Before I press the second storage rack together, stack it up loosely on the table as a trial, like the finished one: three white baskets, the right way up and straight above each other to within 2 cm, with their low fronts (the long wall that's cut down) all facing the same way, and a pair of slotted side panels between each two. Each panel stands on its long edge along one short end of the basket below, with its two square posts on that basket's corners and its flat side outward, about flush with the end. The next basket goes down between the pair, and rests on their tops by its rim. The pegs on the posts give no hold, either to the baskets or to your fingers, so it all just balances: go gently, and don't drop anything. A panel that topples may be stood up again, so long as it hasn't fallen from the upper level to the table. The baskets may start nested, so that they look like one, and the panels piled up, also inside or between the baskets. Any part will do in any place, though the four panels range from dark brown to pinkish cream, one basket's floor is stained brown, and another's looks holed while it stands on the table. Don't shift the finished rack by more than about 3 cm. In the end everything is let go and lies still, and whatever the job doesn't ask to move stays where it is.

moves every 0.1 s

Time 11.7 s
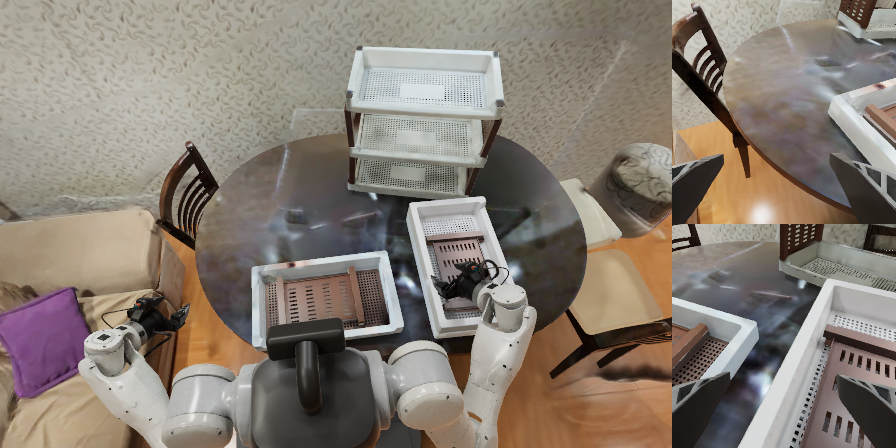C556 R576768388460558571587500549080e568754277 L380768367525559576595498470080e417758267

R495503505500498500470
R491505510499496500470
R479507519496491498482
R469507526493488496500e531488525
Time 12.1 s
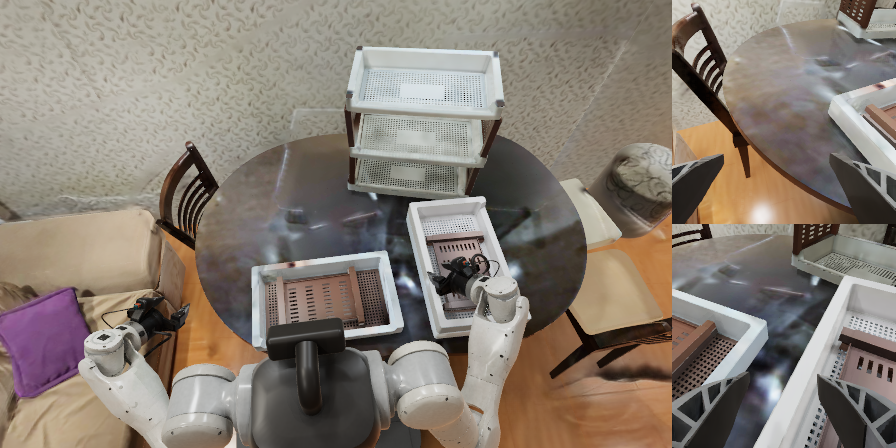C556 R569771392455562564583502556051e572753282 L380768367525559576595498470080e417758267

R457503529489484493500e543479538
R453500528485481490500
R451495528485479488500
R454491529486479487500
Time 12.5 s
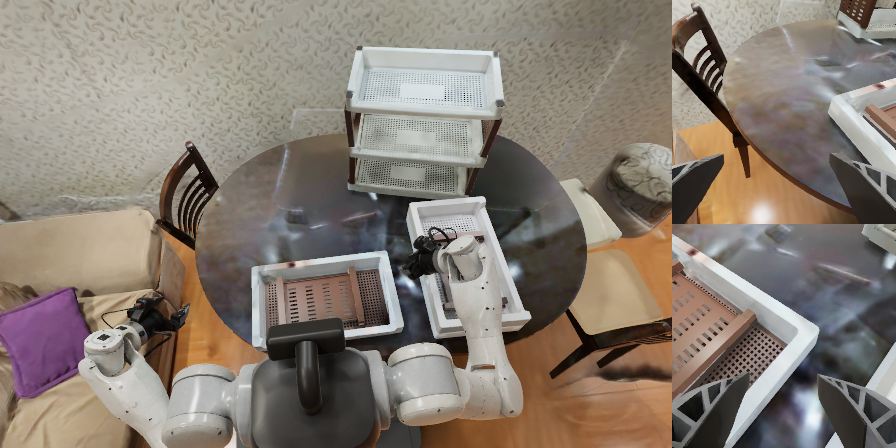C556 R546775399449579534564509576051e585743303 L380768367525559576595498470080e417758267

R454489528487479487500
R454486530488480488500e502455583
R450486530490480489500e485457581
R448488530491478488500
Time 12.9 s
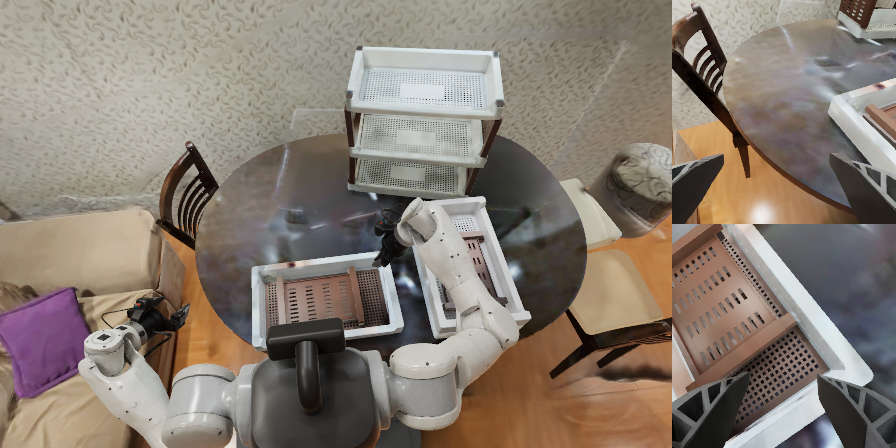C556 R527778404459591501541518589051e582729333 L380768367525559576595498470080e417758267

R440491530494477488500
R436494529496477489500
R437503524499477489500
R437509522502477488500
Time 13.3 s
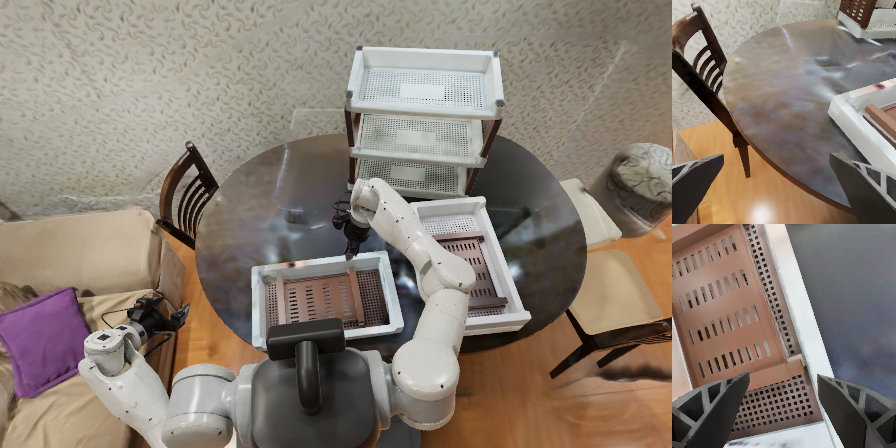C556 R505781412479597485514518597051e559717355 L380768367525559576595498470080e417758267

R439519514506479488500
R443525510509480489500
R456525505509485491500e457496507
R467523502509489492500e470497503
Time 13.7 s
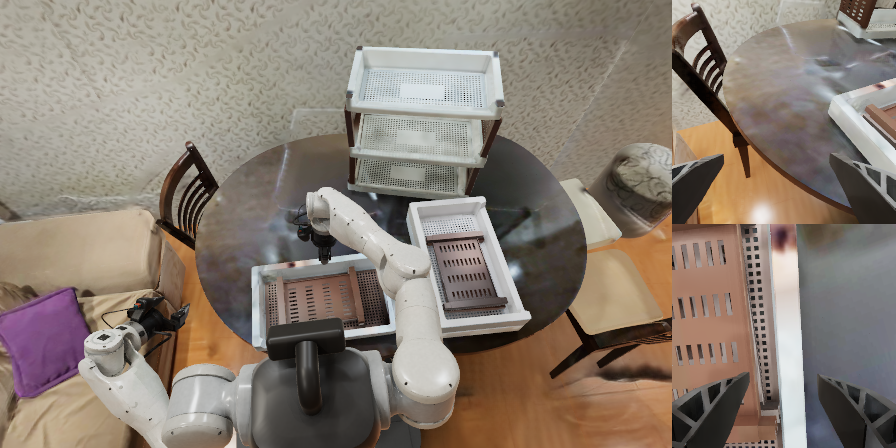C556 R486791415496600494493506600051e538715360 L380768367525559576595498470080e417758267

R482512504508493494500
R489507501504496497500
R495504499
R498503499
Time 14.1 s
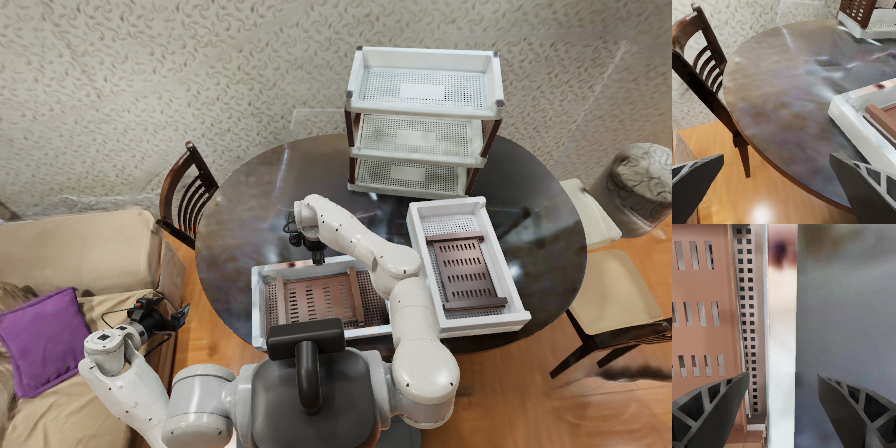C556 R482794416500600500488500599051e534715360 L380768367525559576595498470080e417758267

hold
hold
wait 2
R500508500
R500516500
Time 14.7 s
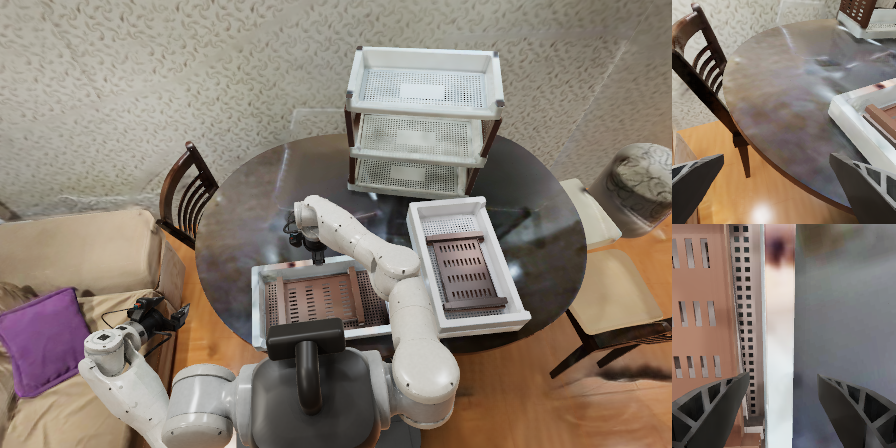C556 R482796417500600500488500599051e533716359 L380768367525559576595498470080e417758267

R500524498
R499528498
R499525498
R498521497
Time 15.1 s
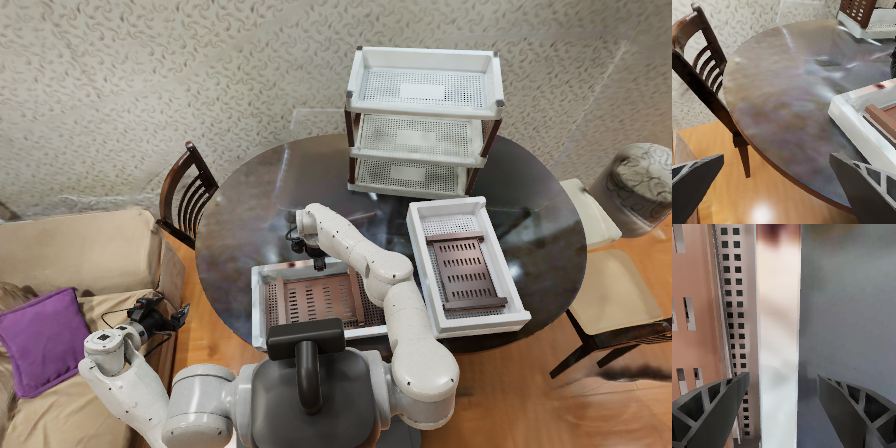C556 R483805417501600500488500599051e529719358 L380768367525559576595498470080e417758267

R498514498
R498511498
R498505499500500501460
R498502499500500501460
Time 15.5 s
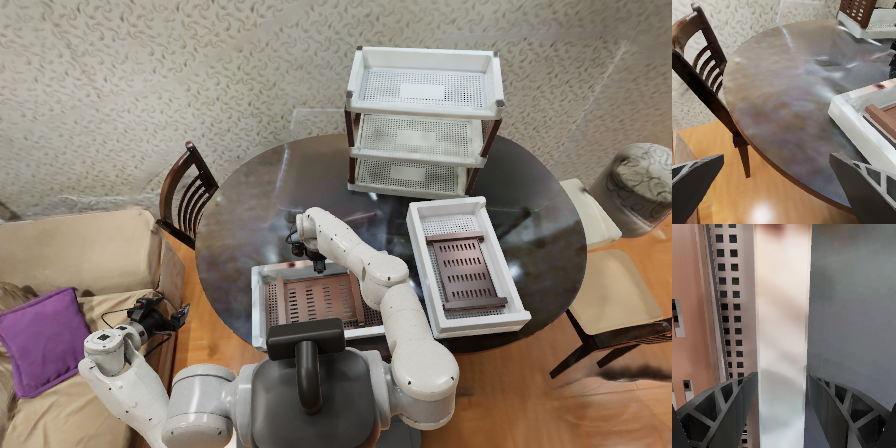C556 R482809416500600500487500599030e527721357 L380768367525559576595498470080e417758267

R499500500500500500463
R500499500500501500479
R500499500500501500479
R500500500500500500479
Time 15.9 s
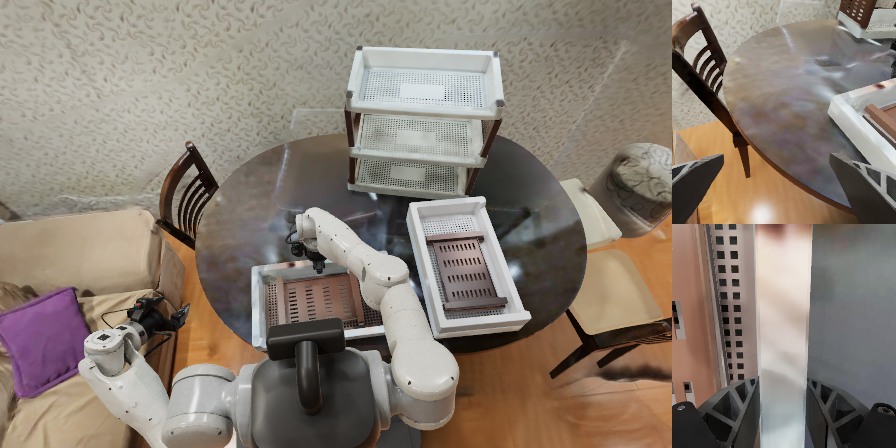C556 R482809416500600500488500599022e527721357 L380768367525559576595498470080e417758267

R500496500
R501492500
R500487501
R500483502
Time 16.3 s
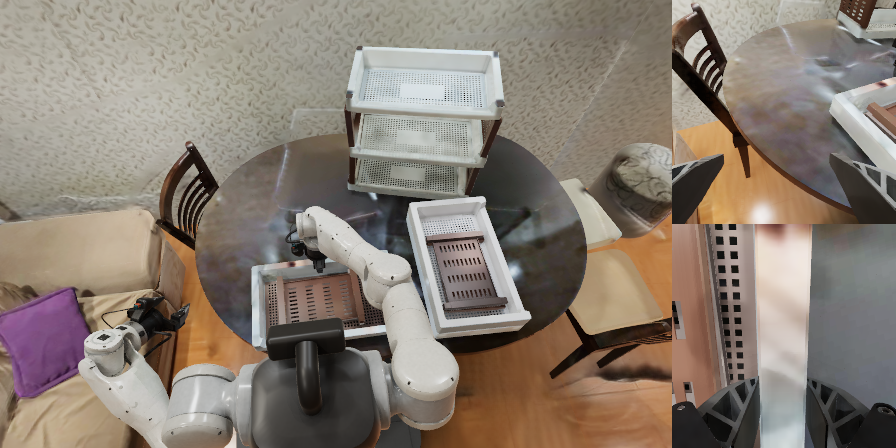C556 R482806416500600500488501599022e529720357 L380768367525559576595498470080e417758267

R499480502
R500479502
R500482503
R500485503e507487505
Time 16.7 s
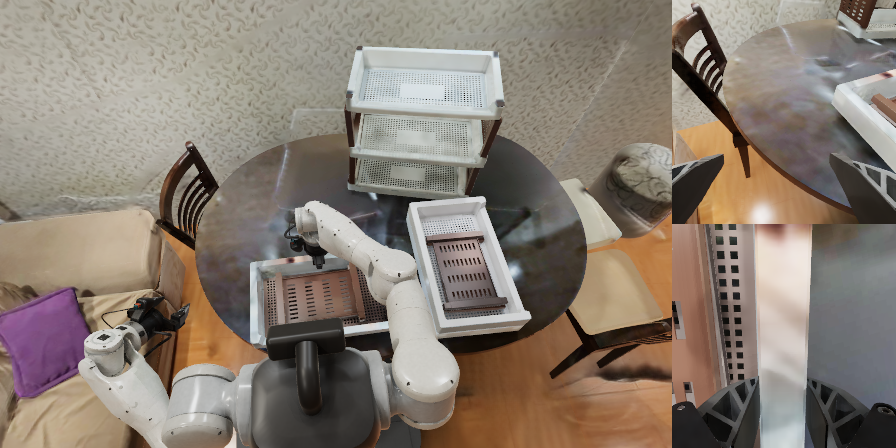C556 R482801416500600499488501599022e532718359 L380768367525559576595498470080e417758267

R500491502e504490504
R500493504
R500496502
R499497501
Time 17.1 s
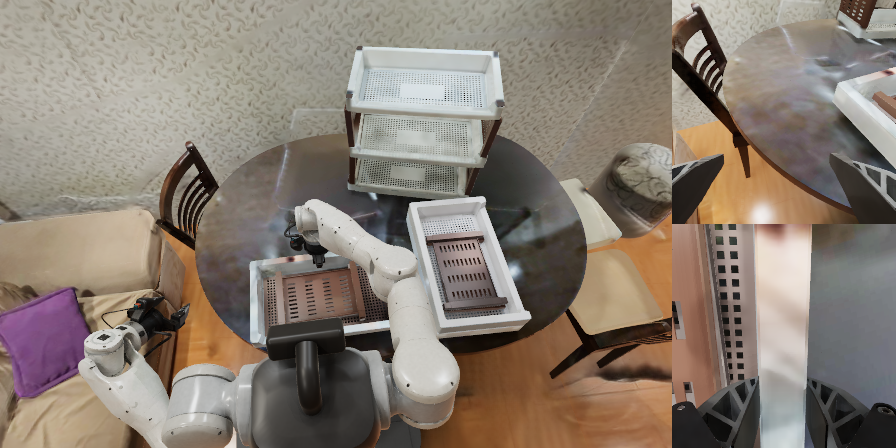C556 R483799416501600500488500599022e532716359 L380768367525559576595498470080e417758267

R499497501
R499497501
R499498500
hold
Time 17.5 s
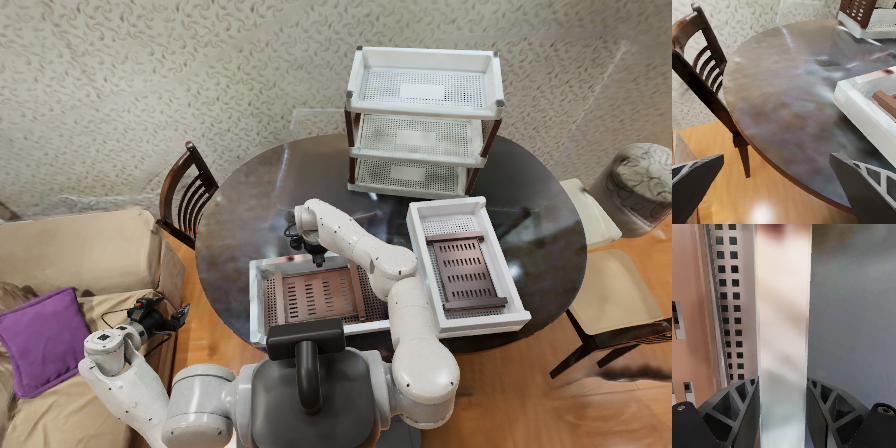C556 R482799416500600500488500599022e532716360 L380768367525559576595498470080e417758267

hold
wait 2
R497495498500497500490
R494490496500493500490
R490482494500485500490
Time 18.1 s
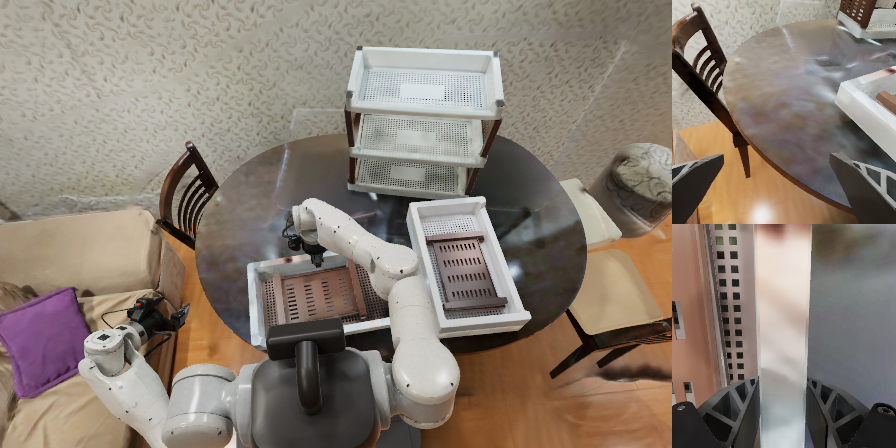C556 R480796414500600499480501598022e533714360 L380768367525559576595498470080e417758267

R488477493501480500490
R487475493501477500490
R488476493501475500490
R490479494501475500490e503480505
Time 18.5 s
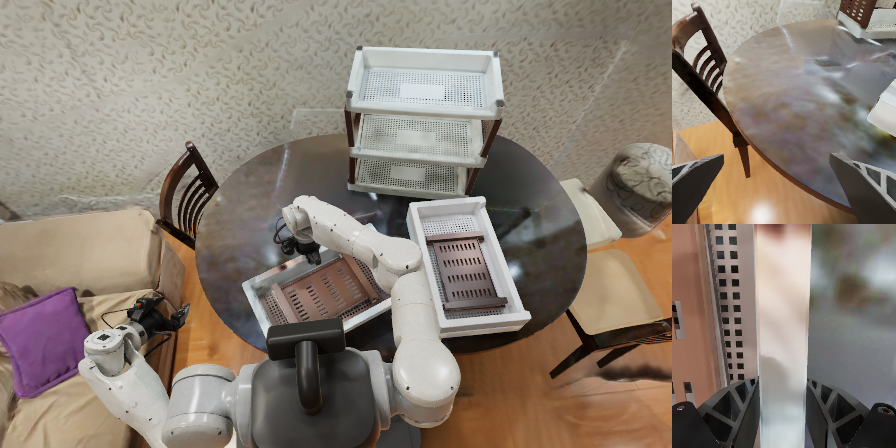C556 R475787410499600499448501586022e535709362 L380768367525559576595498470080e417758267

R490482494501475500490e501479505
R492484497502475499490
R492486496501475500490
R494491494500475500490
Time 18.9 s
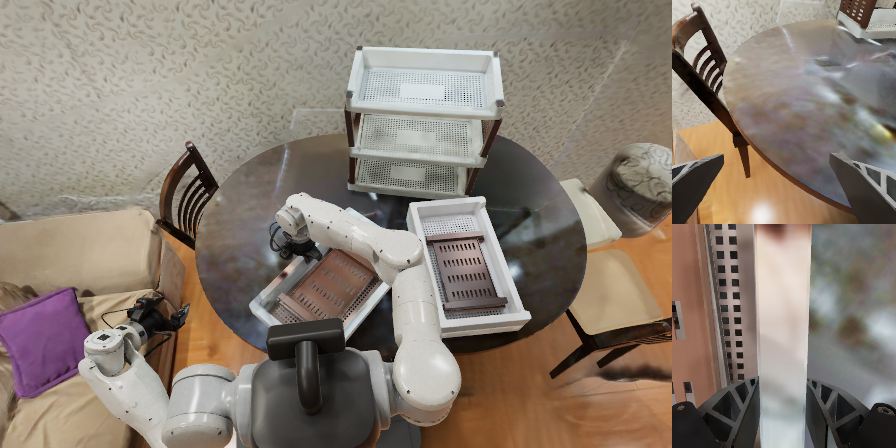C556 R471781407499600499421500561022e535703363 L380768367525559576595498470080e417758267

R494494495501475500490
R496496496501475499490e500487502
R496497495501475499490e499485502
R497497497501475500490
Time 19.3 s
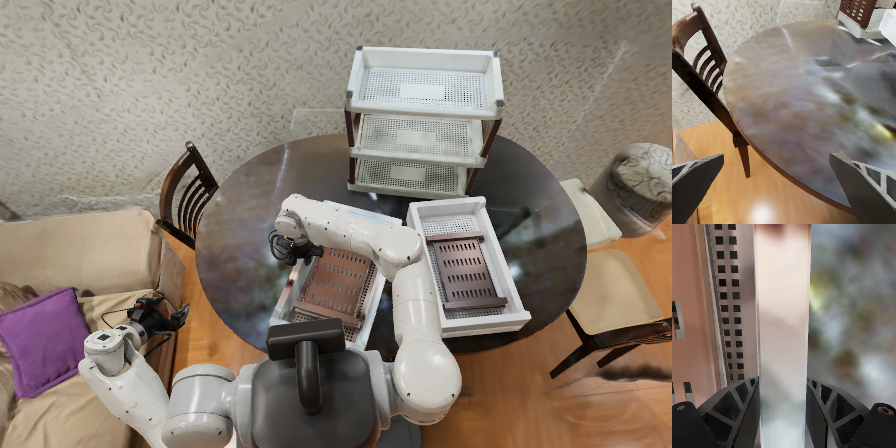C556 R469780405499600499404500528022e535699363 L380768367525559576595498470080e417758267

R497498496501475500490
R499502496501476500490
R499503495501475500490
R501505495501475500490e502492501
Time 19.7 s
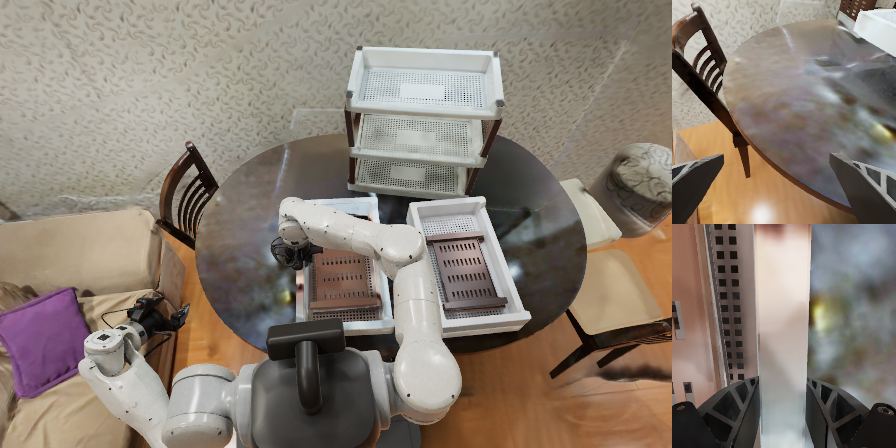C556 R468781402499600499400499491022e536698363 L380768367525559576595498470080e417758267

R502506494500476499490e502493501
R503505495501476499490
R502507495501475500490
R504510492500475500490
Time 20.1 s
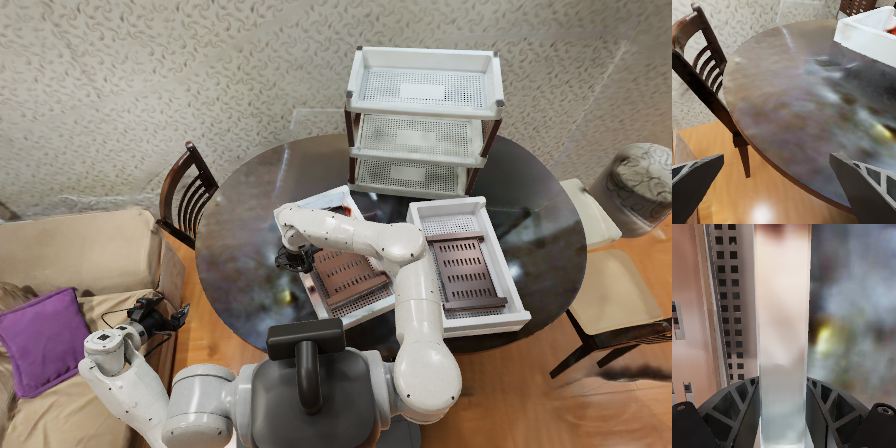C556 R469783399499600500410499456022e537697364 L380768367525559576595498470080e417758267

R505512492500476499490
R505513491500475499490
R505513490500475500490
R508512490500475499490
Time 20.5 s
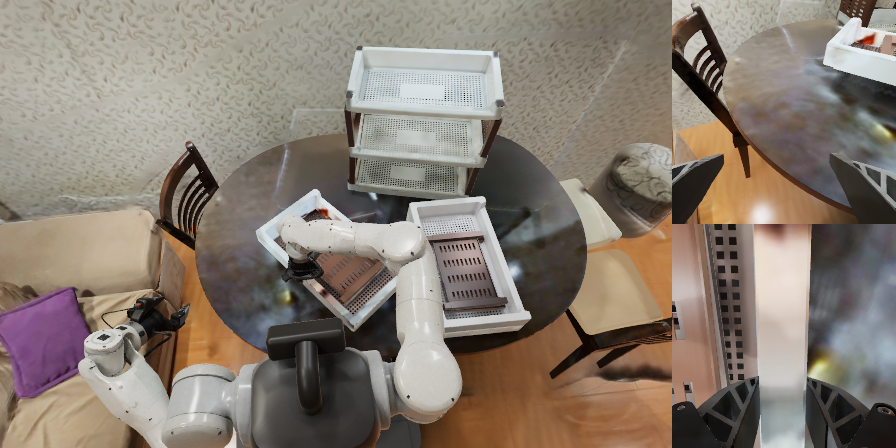C556 R470789394499600497431497428022e537694364 L380768367525559576595498470080e417758267

R509507495503474499490
R508507494503473499490
R508512489501474499490e499491500
R510514488500476499490
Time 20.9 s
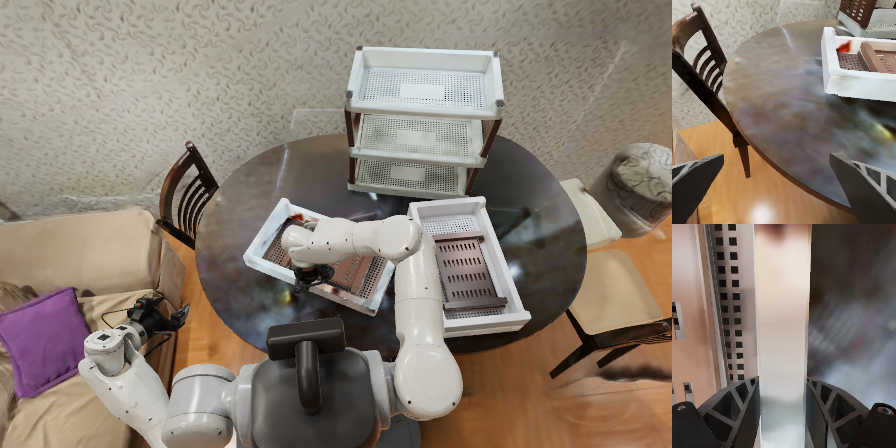C556 R473794390499600499463499407022e536687364 L380768367525559576595498470080e417758267

R509513488501477500490
R509512489501481499490
R508511491500486499490e487484499
R504512497500492499490e483487499
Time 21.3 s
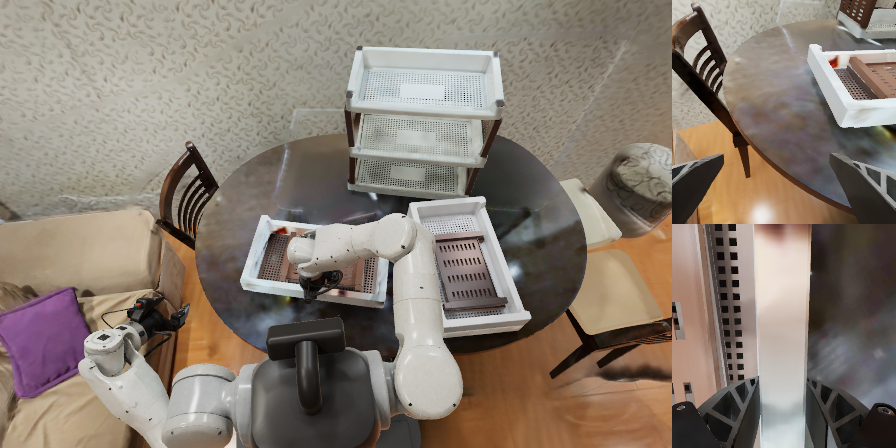C556 R476799385499600498486498401022e534685363 L380768367525559576595498470080e417758267

R502511502502495499490
R500513504
R502517501
R502517500e487505500
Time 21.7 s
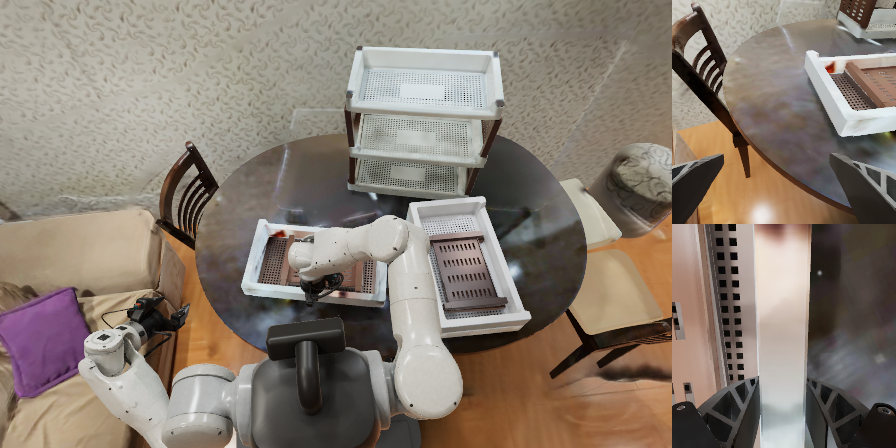C556 R476805385499600499488499401022e531686363 L380768367525559576595498470080e417758267

R501514501e485503499
R501509502
R499507504
R501508501
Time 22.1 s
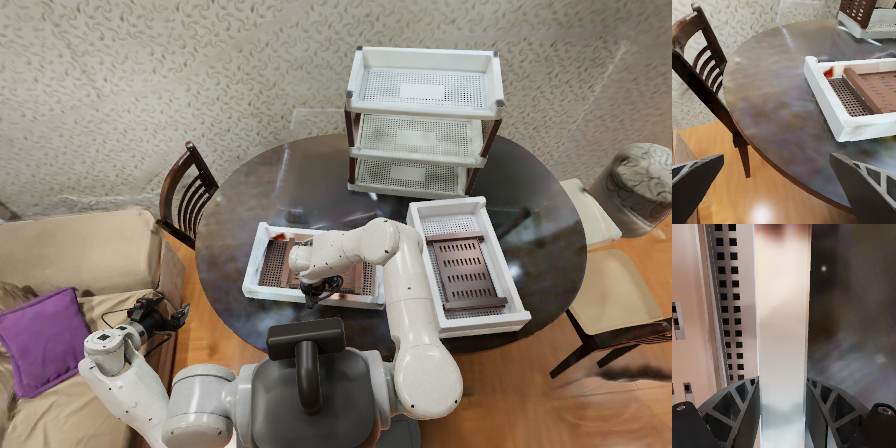C556 R476808385499600499489499401022e528687363 L380768367525559576595498470080e417758267

R501507501
R501506501
R501506500e492500499
R501504500e492499499
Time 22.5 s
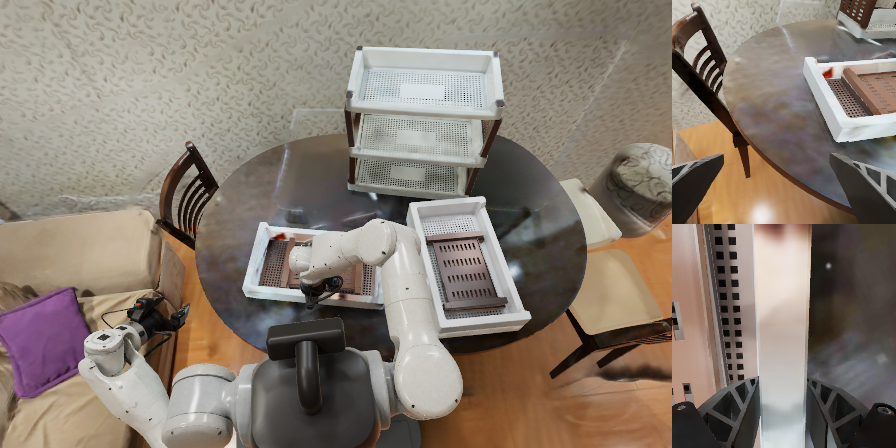C556 R476809386499600500488500401022e527687363 L380768367525559576595498470080e417758267

R502503500
R502504499
R502504499
R502504499
R502504499
R502504499
R502504499
R502504499499500499525
R502504499499500499525
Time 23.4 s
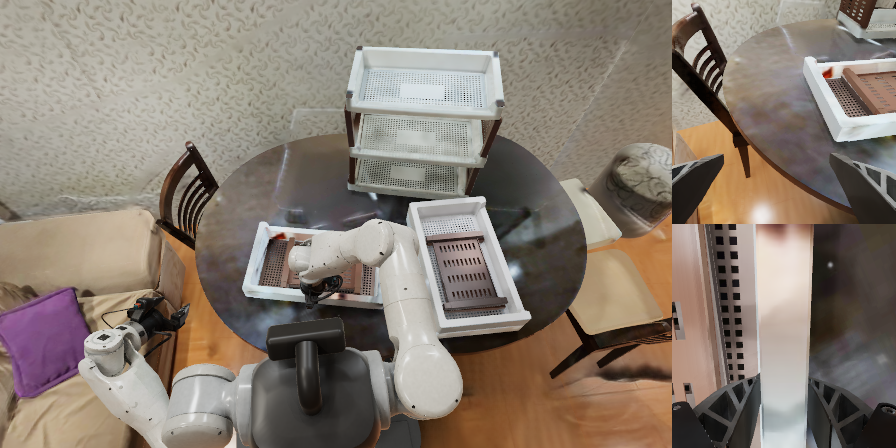C556 R476809386499600500488500401034e526687363 L380768367525559576595498470080e417758267

R502504498500500499520
R502503498
R502502497
R501501498
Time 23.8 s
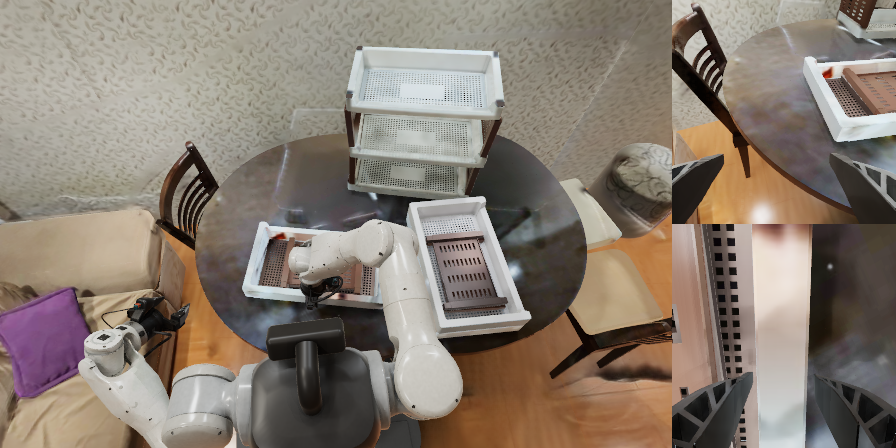C556 R476810386500600500488500401045e526687363 L380768367525559576595498470080e417758267

hold
R500495500
R500490500
R500483502
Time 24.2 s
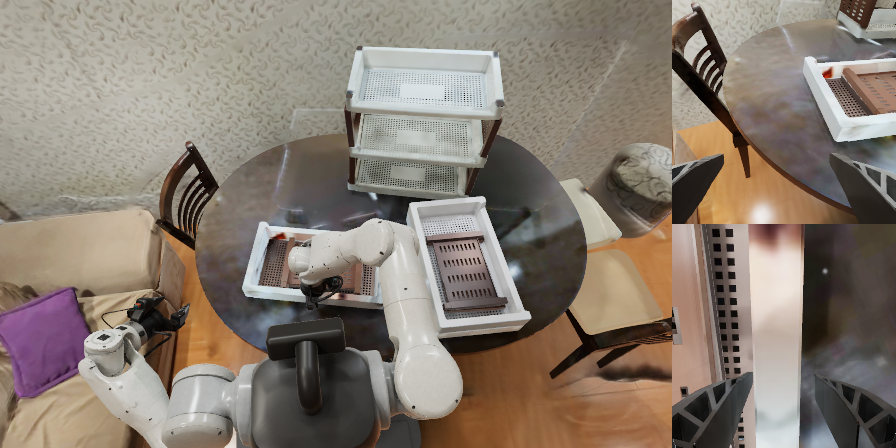C556 R477808385501600500489500401045e526686363 L380768367525559576595498470080e417758267

R499479502
R499473503
R499469503
R501467505501502501500
